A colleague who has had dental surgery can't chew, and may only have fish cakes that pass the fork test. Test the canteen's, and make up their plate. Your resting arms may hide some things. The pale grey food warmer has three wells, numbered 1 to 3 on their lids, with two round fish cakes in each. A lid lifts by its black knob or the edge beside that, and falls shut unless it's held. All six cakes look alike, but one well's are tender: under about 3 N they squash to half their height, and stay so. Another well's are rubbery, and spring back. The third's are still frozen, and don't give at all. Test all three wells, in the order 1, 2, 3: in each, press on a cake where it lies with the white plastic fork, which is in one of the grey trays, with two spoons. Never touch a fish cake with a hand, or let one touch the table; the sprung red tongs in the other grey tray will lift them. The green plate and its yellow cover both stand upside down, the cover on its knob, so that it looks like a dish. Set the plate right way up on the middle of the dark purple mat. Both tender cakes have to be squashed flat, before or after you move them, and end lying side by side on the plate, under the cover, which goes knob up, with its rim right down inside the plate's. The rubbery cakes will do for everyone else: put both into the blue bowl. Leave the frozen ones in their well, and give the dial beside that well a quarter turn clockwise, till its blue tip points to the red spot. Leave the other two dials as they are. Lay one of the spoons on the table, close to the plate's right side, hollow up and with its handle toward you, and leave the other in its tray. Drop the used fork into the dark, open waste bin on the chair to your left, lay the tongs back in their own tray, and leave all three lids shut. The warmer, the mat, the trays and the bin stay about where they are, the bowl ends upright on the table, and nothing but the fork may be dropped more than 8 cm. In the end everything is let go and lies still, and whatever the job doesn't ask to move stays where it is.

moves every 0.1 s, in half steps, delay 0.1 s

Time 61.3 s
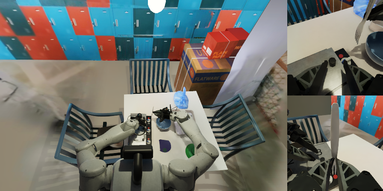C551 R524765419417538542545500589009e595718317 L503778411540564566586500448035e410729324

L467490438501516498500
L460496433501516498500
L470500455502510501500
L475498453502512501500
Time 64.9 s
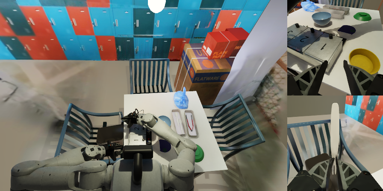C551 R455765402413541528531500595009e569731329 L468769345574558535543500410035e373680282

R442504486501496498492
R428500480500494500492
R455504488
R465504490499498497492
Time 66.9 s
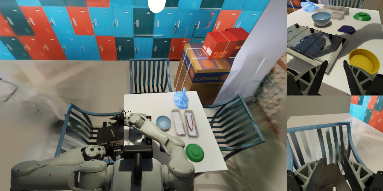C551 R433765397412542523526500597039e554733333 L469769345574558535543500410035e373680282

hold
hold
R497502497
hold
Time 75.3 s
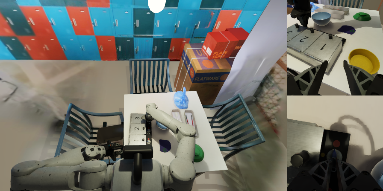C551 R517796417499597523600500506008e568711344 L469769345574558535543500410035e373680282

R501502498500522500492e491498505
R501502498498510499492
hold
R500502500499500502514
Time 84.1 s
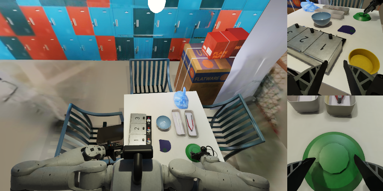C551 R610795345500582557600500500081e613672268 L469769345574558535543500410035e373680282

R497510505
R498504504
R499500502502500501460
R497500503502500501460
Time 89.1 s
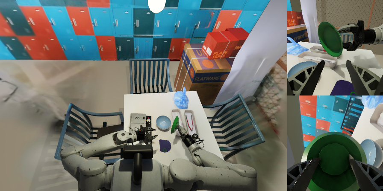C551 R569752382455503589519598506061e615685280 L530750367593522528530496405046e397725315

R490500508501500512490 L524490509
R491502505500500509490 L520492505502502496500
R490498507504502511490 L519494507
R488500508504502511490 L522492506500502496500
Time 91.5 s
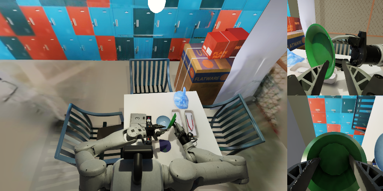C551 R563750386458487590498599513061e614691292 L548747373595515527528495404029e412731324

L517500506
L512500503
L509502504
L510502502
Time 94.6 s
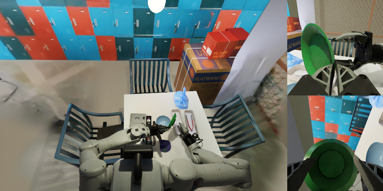C551 R574752384456493590512598514079e615688286 L554747375595515527528495404004e418733326

R547510502490498469500
R559510505490498464500 L499504497503502503497
R554510507490498464500 L498510495506504505497
R551512508490498464500 L494520489516508514497
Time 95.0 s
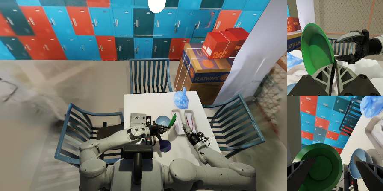C551 R582756384454511588535594506079e615685279 L553748374595516526527498404004e417732326

R548512507489498466500 L490528484522512519497
R547514508490498464500 L488532483525514523497
R545516508490496464500 L485536484527514523497
R542518509490496464500 L486534483527514523497
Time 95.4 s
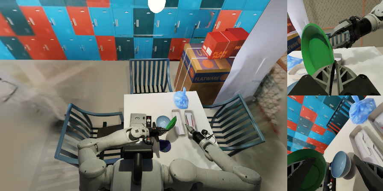C551 R591761385456531584558582500079e615682275 L551754371594526521517518403004e415728329

R541520510492498465500 L486534483527514523497
R537522511492498465493 L486534483528514524497
R535524510492498465493 L486534483528514524497
R533524511493496464492 L486534483527514522497
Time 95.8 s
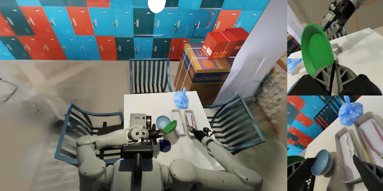C551 R597766386463546581575566496075e615682274 L549760367591536518504536407004e414724331

R530526512493496464500 L486534483527514522497
R525528512492496465494 L486536483528514524497
R524530509491496467500 L486532483528514524497
R524530509492494465494 L486532483527514523497
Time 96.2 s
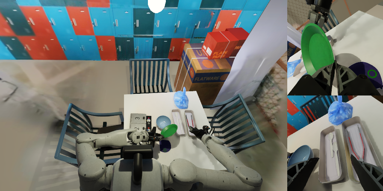C551 R605773388477560576591541495066e615682276 L545768363586548518486556418004e413720335

R524530509490494464500 L489532482527514523497
R526530510490496464494 L489532482527514522497
R525530512492496465500 L490532480527514522497
R524532511492496465494 L487534481527514523497
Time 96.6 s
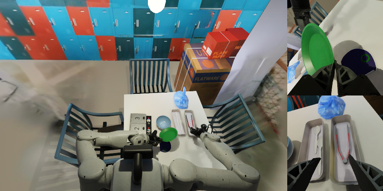C551 R611780390492570571599515497059e615684280 L542776360579558520468566432004e415716338

R524532509492496465500 L489532482527516523497
R515518505496498480500 L488532483529514522497
R504504502 L489532482529514522497
R504500500 L489532477527516523497
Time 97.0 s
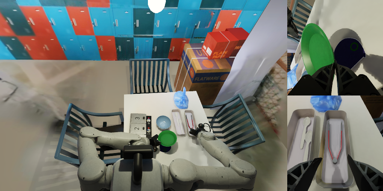C551 R613783391501573569600500498056e615685284 L540783356571566525451571450004e418713341

L489532482527516523497
L492538488523512517497
L496540489515508511497
L494538493511504510497
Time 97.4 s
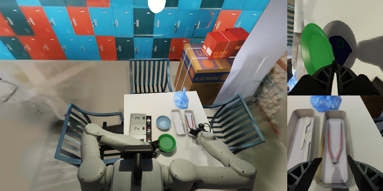C551 R613783391501573569600500498056e615685284 L538790353564571530438571466004e423711344

L497522497506502505497
L499518497
L499520502
L498522499
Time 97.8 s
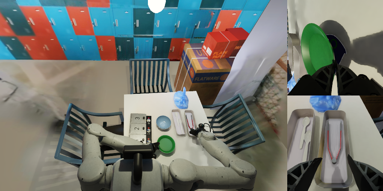C551 R614783391501573569600500498056e615685284 L537794353563571531436570468004e425712345

L501516498
L501514498
L501512498
L500512500
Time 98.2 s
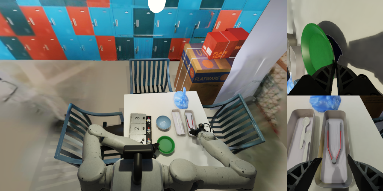C551 R614783391501573569600500498056e615685284 L537797352563571531436570468004e426714344

L500512500
L500512500
L501508498502500501515
L500504500502500501515
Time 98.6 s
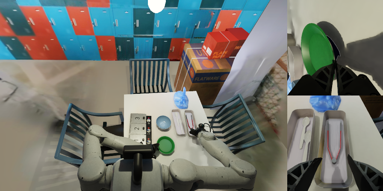C551 R614783391501573569600500498056e615685284 L538798353563571531436571469006e426715344

L498504499500500500511
hold
L497504501
L497504501
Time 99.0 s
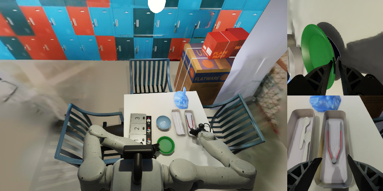C551 R614783391501573569600500498056e615685284 L538798352563571531437571469017e426715344

L497504501
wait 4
R499510511 L489488495
R500518524504500500500 L480476491
R497534540509498500500 L470466497497494497500
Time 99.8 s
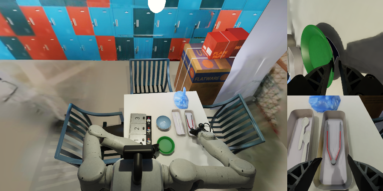C551 R614785394502571570600500498056e615687287 L536796351563571531437571468017e424714343

R500546548509500500500 L469460505494486493500
R500548548509500500500 L470458508493484492500
R499550541507500499495 L477458516491478487500
R501556531504500500495 L481460526486470483500
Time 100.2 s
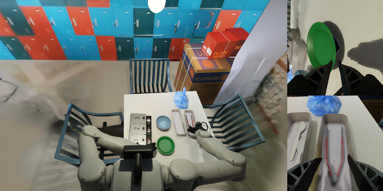C551 R614793404502566575600500498054e613693297 L530789352564569535445572458017e416713340

R498548519 L479464526482468481500
R503538508 L479466526484468482500
R501520503 L478470527484468482500
R498508499 L480474524482468481500
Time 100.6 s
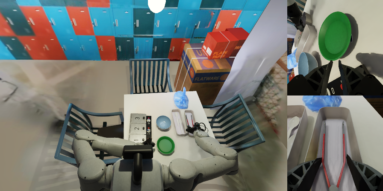C551 R614801406502565576600500498051e611697303 L527782357564565541467572439017e408716334

R497502501500498500485 L478480527482466481500
R496502500500498500485 L479484526484466482500
R496502500500500500491 L477488525483468483500
R496502498500500500495 L478492523482468483500
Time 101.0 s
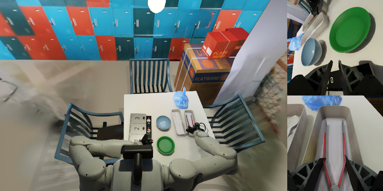C551 R615801406502565576600500498042e611698304 L522779363562562548492566426017e404721327

R494502499499498502495 L478496527482468481505
R494502499499498502495 L477500525482468481505
R496490498498500499505 L477502527484468482505
R498480499 L477504525484468482500
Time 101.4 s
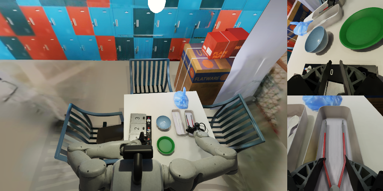C551 R614801406502565576600500498042e611697303 L519778368559560554515558420021e402726320

R497458503 L477506525482468481500
R496442505 L479504526482468481500
R496448505 L479502526482468481505
R494462504 L482502525482468481505
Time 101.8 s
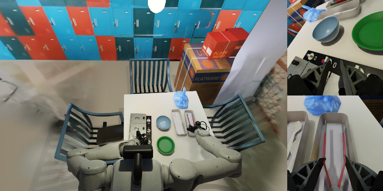C551 R615792406502566575600499498042e613694299 L513778374553560561544542421025e403732312

R495482502 L481504526484468482500
R496492505 L481504526484468482500
R497498503 L479502526482468481500e514520480
R497498503 L481500526482468481500e514518484
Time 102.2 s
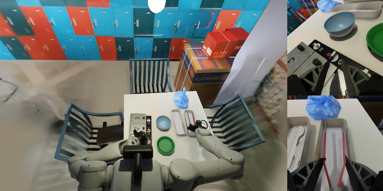C551 R614790406502566575600500498042e613692298 L509780379546561565566526429027e406738306

R497498503 L481500526486470483506
R497498503 L485500522488472483506
R497498503 L488502516491480487500
L493500515492484490500
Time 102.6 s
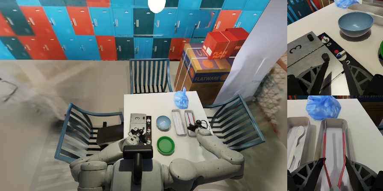C551 R614790406502566575600500498042e613692298 L506780383540562567579513440033e408741303

L491500514493484492500
L495498511493488492500e505502503
L493500510494490493500e499498506
L491496514498490495500
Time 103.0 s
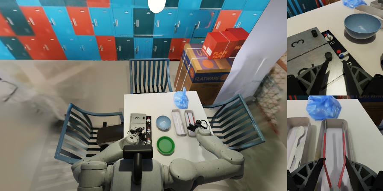C551 R614790406502566575600500498042e613692298 L504780385537564567586504449033e411743302

L492498512496490494500
L495498511494490493500
L496498509497494497500
L500496504
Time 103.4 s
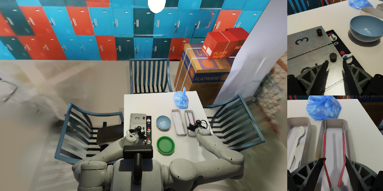C551 R614790406502566575600500498042e613692298 L503781387535565568589500454033e412743301

L499496502
L499496502
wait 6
R495496497500498500500 L502508505
R490494498498494499500 L506516511
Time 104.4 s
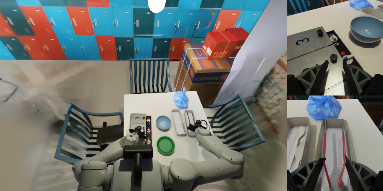C551 R613789406501566575600500499042e613692297 L503781387535565568589500454033e413743302

R483486494494488499500 L511524523501498498500
R477480494492486498500 L517530530
R466470493493480497500 L515526525
R456468491491476496500 L511514518
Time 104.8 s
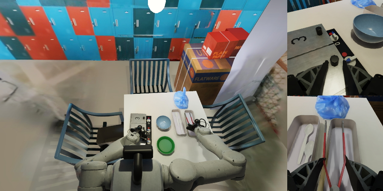C551 R608787405495570572600499509042e614691296 L505786391535565568589499455033e415744303

R458466491488476497500 L508504510
R455466492488476497500 L505500504
R456464495491476496500 L504498502502500501467
R455468492491476496500 L502498501502500501467
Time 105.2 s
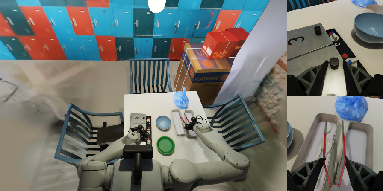C551 R599781403484576563596497527042e614688294 L505787393535565568589500455026e416744305

R455470492489476495500 L502498501500500500480
R455472492489474495500 L501498503500500500483
R452472495492474494500 L501498503500500500483
R452476495490476493500 L501498503502500501483
